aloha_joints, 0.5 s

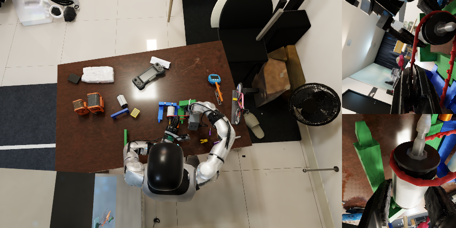R joints -88 -46 82 29 -34 -43 40, 354 -100 72, 28 18 -94, 9 97 21, 40. L joints -49 25 -90 -2 -3 46 60, 305 -32 79, 91 -39 9, -3 -29 -96, 4. Camera 1 -12 1078, 31 2 -95, 1 -100 -1
[-0.864, 0.445, -1.572, -0.043, -0.054, 0.801, 1.056, 0.05, -1.540, -0.800, 1.429, 0.501, -0.601, -0.750, 0.701, 0.51]

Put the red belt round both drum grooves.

[-0.889, 0.410, -1.610, -0.040, -0.048, 0.905, 1.027, 0.00, -1.492, -0.839, 1.421, 0.508, -0.659, -0.763, 0.573, 0.37]
